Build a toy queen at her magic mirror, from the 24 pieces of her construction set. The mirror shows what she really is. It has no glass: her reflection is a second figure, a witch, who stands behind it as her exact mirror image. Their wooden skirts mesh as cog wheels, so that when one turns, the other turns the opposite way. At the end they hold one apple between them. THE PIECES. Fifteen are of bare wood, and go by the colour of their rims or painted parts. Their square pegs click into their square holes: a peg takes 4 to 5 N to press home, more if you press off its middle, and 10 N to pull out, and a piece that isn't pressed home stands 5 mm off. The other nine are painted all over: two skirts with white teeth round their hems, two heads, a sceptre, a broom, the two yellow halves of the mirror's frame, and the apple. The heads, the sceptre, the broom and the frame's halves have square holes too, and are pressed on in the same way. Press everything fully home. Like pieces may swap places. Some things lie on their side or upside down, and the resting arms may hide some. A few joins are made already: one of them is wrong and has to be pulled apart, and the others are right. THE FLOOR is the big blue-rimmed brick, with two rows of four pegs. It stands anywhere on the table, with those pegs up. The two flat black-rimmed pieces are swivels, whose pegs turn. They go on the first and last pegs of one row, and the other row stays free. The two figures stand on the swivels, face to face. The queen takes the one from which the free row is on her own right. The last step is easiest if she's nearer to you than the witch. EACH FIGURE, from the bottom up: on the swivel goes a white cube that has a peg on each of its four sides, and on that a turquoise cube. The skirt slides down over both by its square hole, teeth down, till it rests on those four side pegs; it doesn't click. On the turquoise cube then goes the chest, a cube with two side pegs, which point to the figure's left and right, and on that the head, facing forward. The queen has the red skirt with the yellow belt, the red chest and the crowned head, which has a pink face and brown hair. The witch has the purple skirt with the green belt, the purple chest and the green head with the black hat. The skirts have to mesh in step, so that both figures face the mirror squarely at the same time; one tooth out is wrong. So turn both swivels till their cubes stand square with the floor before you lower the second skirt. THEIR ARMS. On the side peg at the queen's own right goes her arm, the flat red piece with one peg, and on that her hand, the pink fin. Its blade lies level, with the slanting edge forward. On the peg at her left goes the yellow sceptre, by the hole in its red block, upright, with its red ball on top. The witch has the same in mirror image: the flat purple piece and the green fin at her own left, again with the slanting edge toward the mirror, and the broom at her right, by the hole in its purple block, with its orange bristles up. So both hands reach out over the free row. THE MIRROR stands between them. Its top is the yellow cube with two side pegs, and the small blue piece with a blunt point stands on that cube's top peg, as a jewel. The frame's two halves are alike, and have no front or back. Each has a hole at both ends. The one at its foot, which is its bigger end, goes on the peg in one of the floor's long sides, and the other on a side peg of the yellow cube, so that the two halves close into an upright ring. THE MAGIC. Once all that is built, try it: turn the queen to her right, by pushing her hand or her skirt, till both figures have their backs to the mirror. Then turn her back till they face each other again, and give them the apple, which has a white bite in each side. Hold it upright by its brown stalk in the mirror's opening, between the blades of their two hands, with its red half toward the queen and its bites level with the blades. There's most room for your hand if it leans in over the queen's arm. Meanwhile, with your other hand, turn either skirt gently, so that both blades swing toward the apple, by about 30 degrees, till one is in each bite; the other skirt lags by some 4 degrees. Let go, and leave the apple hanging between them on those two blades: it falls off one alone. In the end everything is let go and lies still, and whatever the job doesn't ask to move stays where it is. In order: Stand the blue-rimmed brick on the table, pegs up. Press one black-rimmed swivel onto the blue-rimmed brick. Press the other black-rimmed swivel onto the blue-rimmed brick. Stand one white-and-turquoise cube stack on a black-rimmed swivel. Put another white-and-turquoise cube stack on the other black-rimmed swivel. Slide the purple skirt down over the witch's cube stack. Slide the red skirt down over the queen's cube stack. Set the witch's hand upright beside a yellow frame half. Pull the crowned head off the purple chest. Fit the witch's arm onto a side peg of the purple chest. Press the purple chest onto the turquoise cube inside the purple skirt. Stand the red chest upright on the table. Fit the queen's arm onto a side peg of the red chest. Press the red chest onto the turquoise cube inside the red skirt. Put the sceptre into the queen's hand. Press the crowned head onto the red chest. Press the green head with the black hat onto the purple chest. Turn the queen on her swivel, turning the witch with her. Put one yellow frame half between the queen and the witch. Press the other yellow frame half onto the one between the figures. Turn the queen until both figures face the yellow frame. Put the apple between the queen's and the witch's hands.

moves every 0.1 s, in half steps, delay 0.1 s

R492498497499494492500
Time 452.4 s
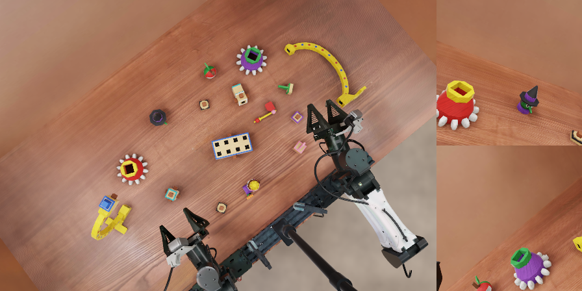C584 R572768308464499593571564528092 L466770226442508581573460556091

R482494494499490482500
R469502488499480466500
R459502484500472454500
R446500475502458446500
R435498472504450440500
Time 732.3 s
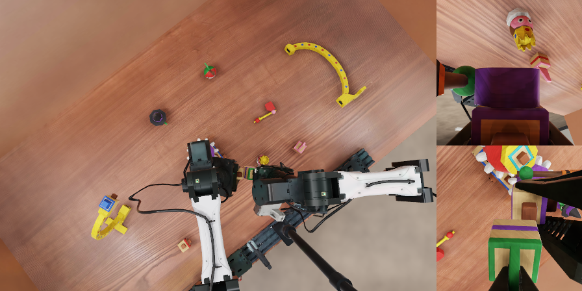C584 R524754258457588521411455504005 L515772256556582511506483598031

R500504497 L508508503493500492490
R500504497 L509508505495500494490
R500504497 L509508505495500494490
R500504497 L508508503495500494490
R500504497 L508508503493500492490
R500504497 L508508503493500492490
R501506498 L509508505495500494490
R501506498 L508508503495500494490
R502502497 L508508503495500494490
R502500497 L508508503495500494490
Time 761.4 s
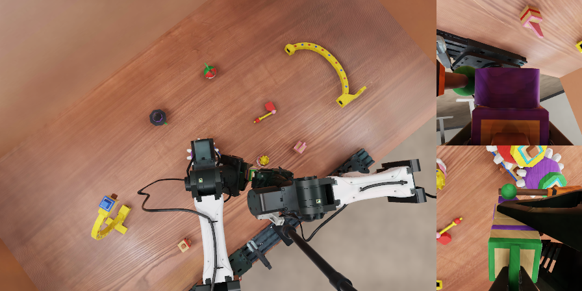C584 R525751257464589528407462501005 L524764258570570512508476597031

R508498503 L501504498
R508498503
R506498505
R506498505
R506498505
R505496504
R506496502
R505496504
R505496504
R506496505
R505496504
R505496504
R505496504
R505496504
R505496504
R505496504
R503496502
R502496504
R502496504
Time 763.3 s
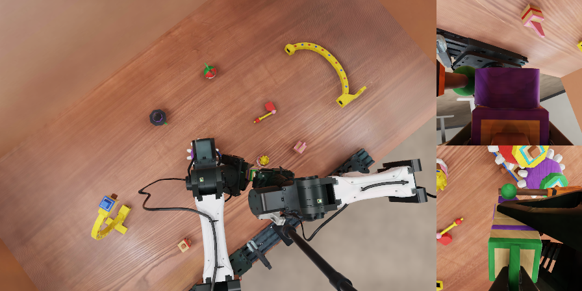C584 R525751257464589527407462501005 L524764258571570511508477597031

R502496504
R502490504 L494504501500500503490
R502486504502498504496 L493508499499500504490
R502482501504498508496 L492510501
R503478500506500512496 L489514501498500506490
R503476502503498515496 L487516500497500508490
R503472502501498518496 L484518501495498509490
R503468502498496516496 L483520502495498509490
R500500500500500500496 L500500500500500500490
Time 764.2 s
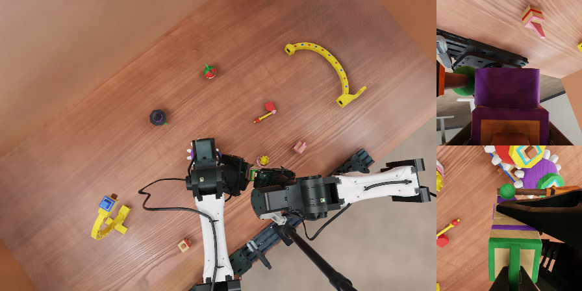C584 R526751257461588526409459500005 L524764258570570511508477597031

R500500500
L500500500
hold
R499498502502500501514 L494502505510508503490
R499498502502500501511 L487502507519516508490
R502476497499500504506 L475504513536532513490
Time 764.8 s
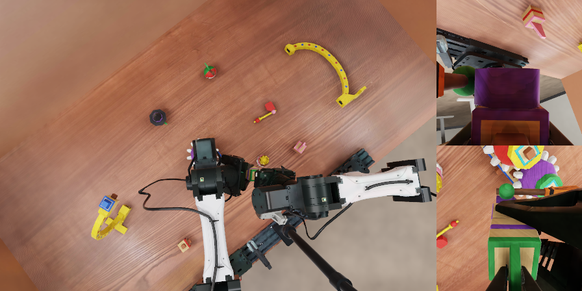C584 R526751257459588526409458500016 L523766258568572510510477597031

R502460494501502506500 L470498519552544515490
R507448491499504504500 L464494527568558520490
R514442488498506503500 L456490534579568526490
R513450503492520504500 L457486535582574528490
R509458517488534506500 L459482536585578531490
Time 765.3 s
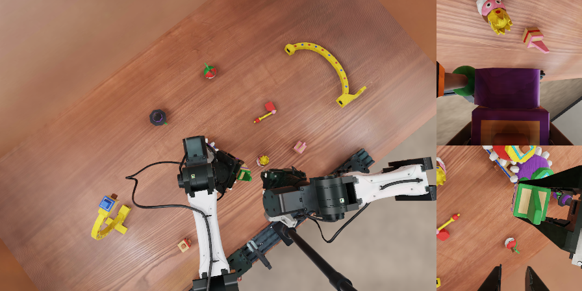C584 R531741256458587525410455503015 L515769261563577513541453578031

R502478540478554508500 L460486535583582534490
R499492557473570509500 L460490532580582534490
R500502566467580510500 L458494531576584536490
R497504566463584512500 L457496530575584538490
R497506566461586515500 L458494531573586539490
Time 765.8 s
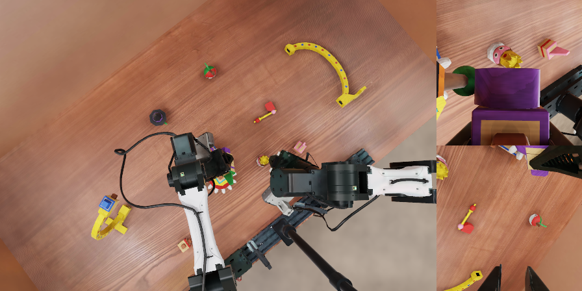C584 R535736269462587531425452545015 L505772266554582519577443528031

R495506565459586516500 L458492531572586538490
R495508565461586518540 L460492532571588540490
R494508566461586521540 L459492534569588541490
R494510566461586521529 L460492532565588543490
R495512565461586521511 L458492531564588545490
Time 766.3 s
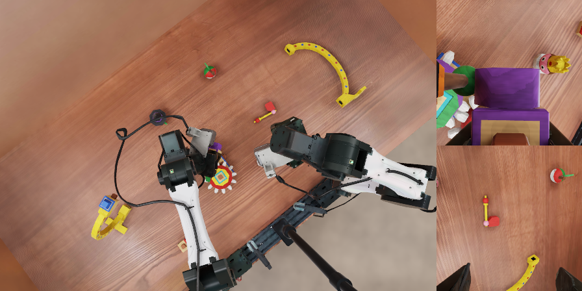C584 R538736284469589532470458586060 L495777270545586523588463469031

R506542551460580512506 L464512520553582539490
R517570536460576502500 L473530509543574533490
R531606512458568492500 L483538502530560526490
R540624498461560488500 L491546495521546519490
R548640484461556482500 L496538495513532513490
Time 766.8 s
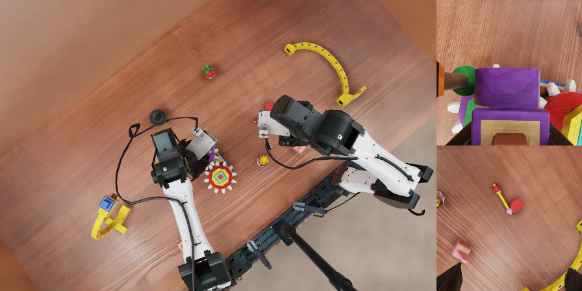C584 R544750291483596524515478596065 L488784273536589527572492431031

R553644478463552479500 L502528494508522506490
R555658475462552473500 L505512496507516501490
R557666476461552469500 L507502501507510498490
R559662473462552468500 L509494502507508498490
R559656473465550467500 L508492503508506496490
